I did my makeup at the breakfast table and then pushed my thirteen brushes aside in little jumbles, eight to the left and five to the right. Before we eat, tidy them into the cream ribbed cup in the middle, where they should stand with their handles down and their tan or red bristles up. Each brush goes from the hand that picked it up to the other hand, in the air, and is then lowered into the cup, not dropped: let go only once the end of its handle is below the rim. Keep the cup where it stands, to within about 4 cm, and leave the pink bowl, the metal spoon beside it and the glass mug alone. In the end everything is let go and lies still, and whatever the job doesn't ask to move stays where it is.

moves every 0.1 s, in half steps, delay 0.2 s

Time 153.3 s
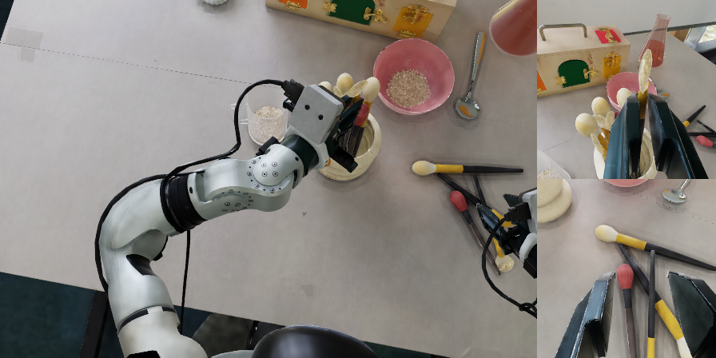C575 R580708296470563572594506534039e582674222 L527671323565523572576486436007e455670281

R531508498478504494500 L498498507
R527504499484506496500 L497500505e506510498
R526504497486506495500 L495500505e506512498
R522504498484504496500 L495498505
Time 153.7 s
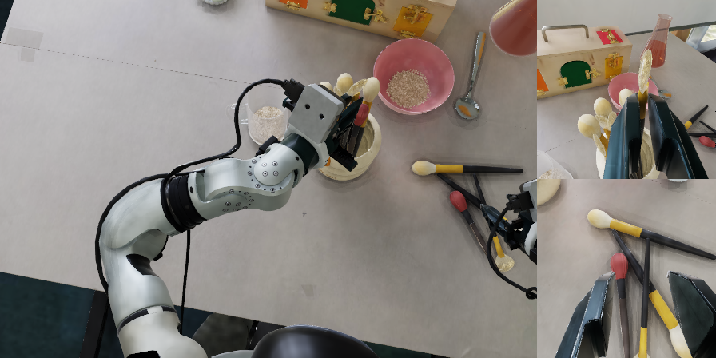C575 R582710296472572563594507533039e582672227 L526671324565523573576487437007e456670281

R519498501489504497500 L497500505
R516496500495506497500
R513494501
R511490503
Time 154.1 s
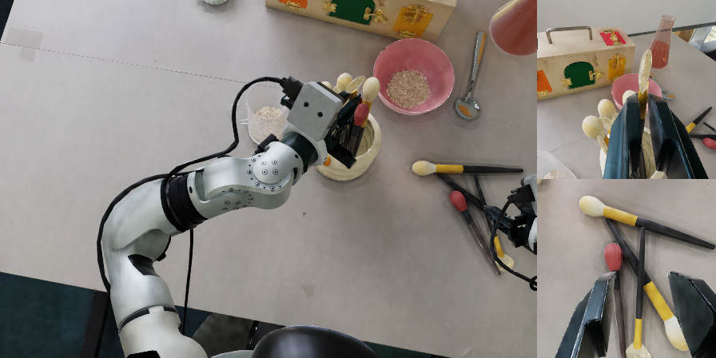C575 R583711296473577558594509532039e582670229 L526670324564523574577487437007e456671281

R513490503
R512490505
R511490503
R509492504
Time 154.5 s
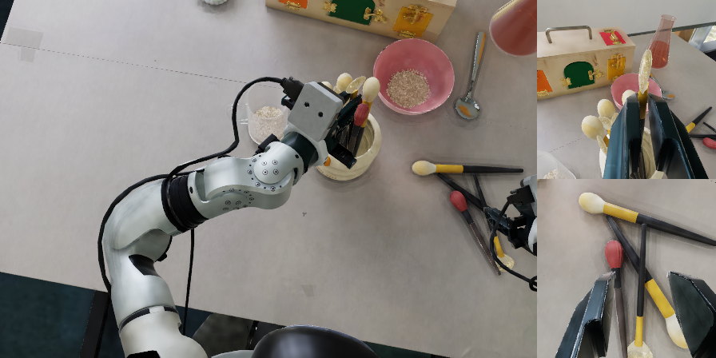C575 R584711296473577558594509532039e582670229 L526671324564523574577487437007e456671281

R505494503
R502496501
hold
hold
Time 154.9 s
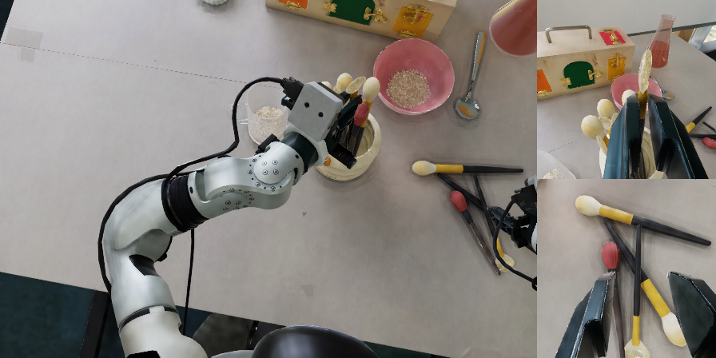C575 R585710296474577559595508531039e582670229 L526671324564523573577487437007e456671281

hold
hold
R501502502500500500481 L499508498
R499504502501500502481 L499516496
R496524509503500503490 L500534494
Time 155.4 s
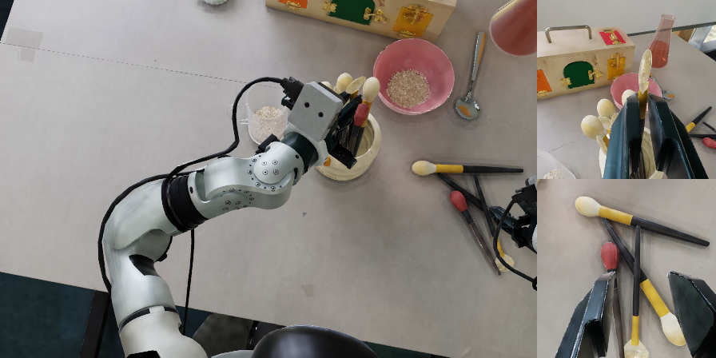C575 R585710296474577559595508531026e582671230 L526672324564523574577487438007e456673280

R492544515504502505500 L502546491
R492560517 L502554491
R494566514 L502552491
R493560512 L504552491
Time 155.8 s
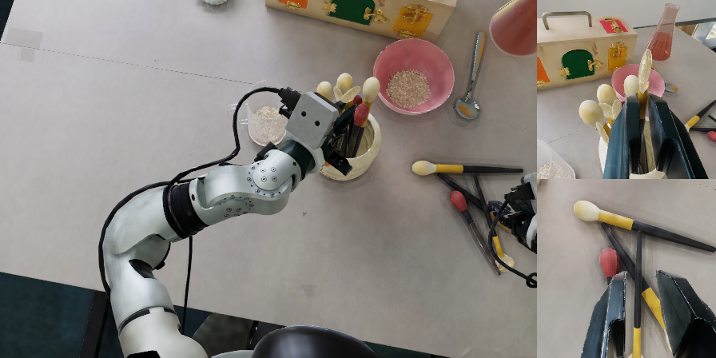C575 R583717299473574561595510530021e580674232 L525681323563524574577487438007e455677278

R495550512 L503552489
R494534510 L504546491
R495524505 L502540493
R497514503 L503526495504500499516
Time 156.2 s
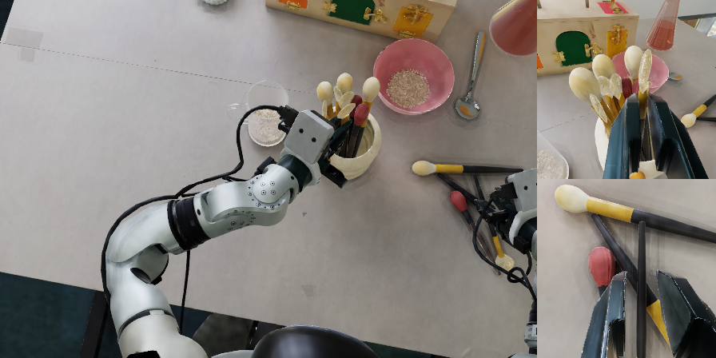C575 R582724301473575561595510529021e578677234 L525690322563524574577487438007e454682276

R496510499 L503518495504500499516
R495510497498498501480 L503508495502502499511
R495510495498498501480 L501504496
R496512495496498499493 L501502496
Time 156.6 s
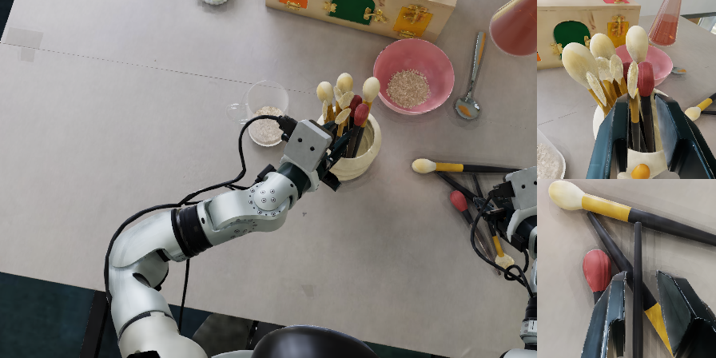C575 R582724302473574562595509530008e578678235 L525694322563523574577487438021e454684274

R496512495
R496510495
R496506495
R496488495
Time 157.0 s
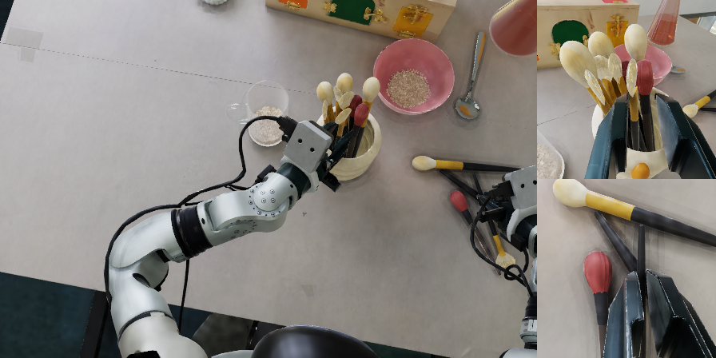C575 R582724302473574562595509530005e578677235 L525694322564523574577487438021e454684274

R496470495
R498470499
R497462505
R498460507505500503496
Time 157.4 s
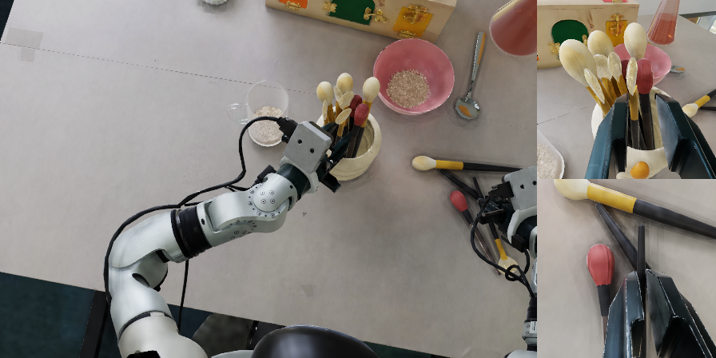C575 R582722300474577558595509530005e579676234 L525694321564523574577487437021e454684274

R498456509507500502496
R497460511507500502496
R497462511507500502496
R499464511507500502496
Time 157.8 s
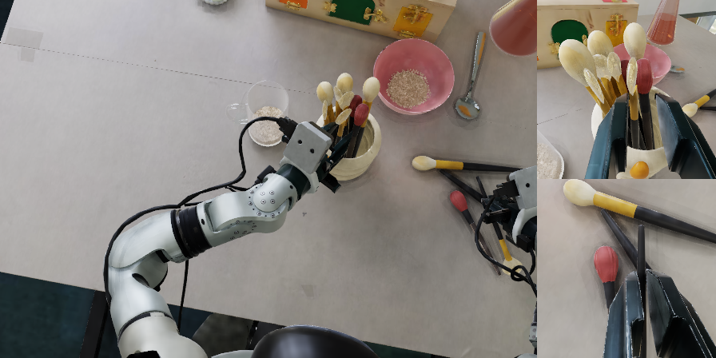C575 R582719300474577558595510530005e579675234 L525694321564523574577487437021e454684274

R499466511507498502496
R499468511506498500496
R499468511
R498474509
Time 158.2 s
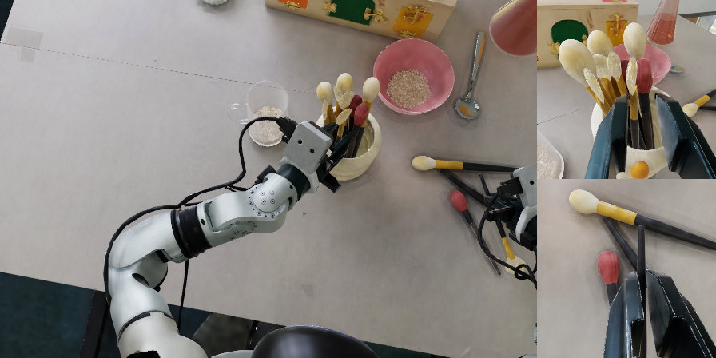C575 R583716300475577559595509529005e580673233 L525694321564523574577487437021e454684274

R498478509507500502496
R498480509507500502496
R498480509507500502496
R502484506
